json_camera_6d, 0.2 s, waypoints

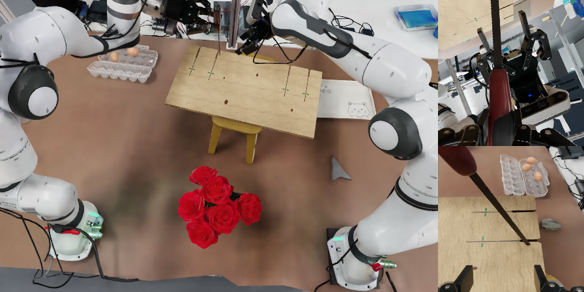R 79 -375 1102, -64 19 75, 25 -87 43, 70. L -7 -410 976, 96 25 11, 25 -97 5, 30. Camera 1196, 2 -44 -90
{"right": {"position": [0.079, -0.375, 1.102], "rotation": [-0.730, -0.465, -0.502, 0.254, -0.865, 0.433], "gripper": 0.070}, "left": {"position": [-0.007, -0.410, 0.976], "rotation": [-0.118, 0.020, 0.993, 0.247, -0.968, 0.049], "gripper": 0.030}}

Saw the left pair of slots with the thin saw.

{"right": {"position": [0.079, -0.372, 1.100], "rotation": [-0.729, -0.462, -0.506, 0.248, -0.866, 0.434], "gripper": 0.070}, "left": {"position": [-0.001, -0.416, 0.960], "rotation": [-0.091, 0.034, 0.995, 0.242, -0.969, 0.055], "gripper": 0.000}}
